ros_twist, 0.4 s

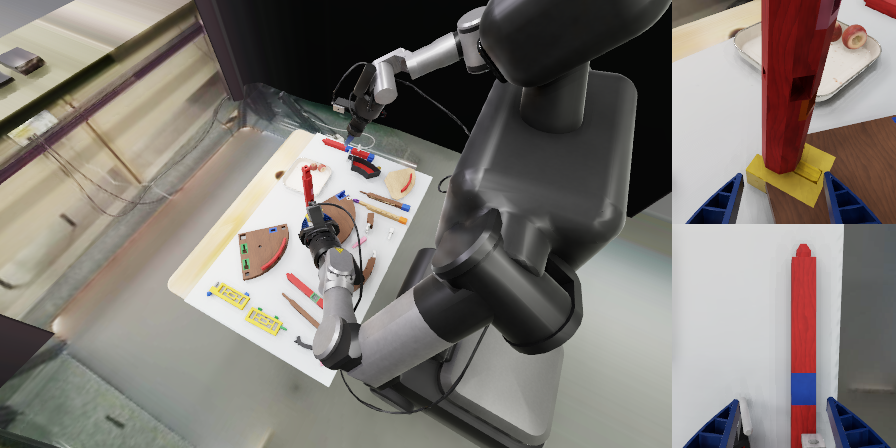R 468 -349 81, 37 3 -93, 6 -100 0, 51. L 418 2 56, 62 -64 -44, -68 -73 10, 47. Camera 104 436 910, 24 -45 -86, -88 -47 0

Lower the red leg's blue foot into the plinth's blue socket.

right_twist: {linear: {x: 0.021, y: -0.022, z: -0.033}, angular: {x: 0.00, y: 0.00, z: -0.01}}
right_gripper: {position: 0.051}
left_twist: {linear: {x: -0.003, y: -0.005, z: 0.000}, angular: {x: 0.00, y: 0.00, z: -0.01}}
left_gripper: {position: 0.046}
